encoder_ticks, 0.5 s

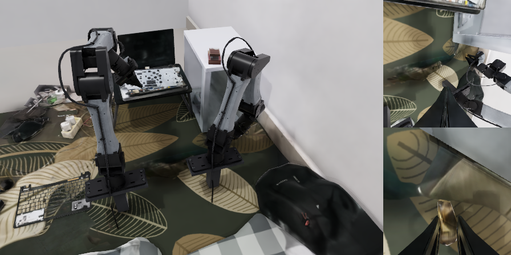R joints -57 111 33 -8 -24 -83, 192 -350 69, 38 16 -91, 46 -89 3, 24. L joints -11 99 90 -75 34 -13, 311 31 349, -2 -57 -82, 1 -82 57, 0. Camera -610 113 942, 70 -23 -67, -30 -95 1
1404,3309,2426,1960,1776,1101,24,1927,3169,3075,1189,2438,1903,0

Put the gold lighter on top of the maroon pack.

1383,2988,2526,1556,1732,1232,22,1927,3169,3075,1189,2438,1903,0
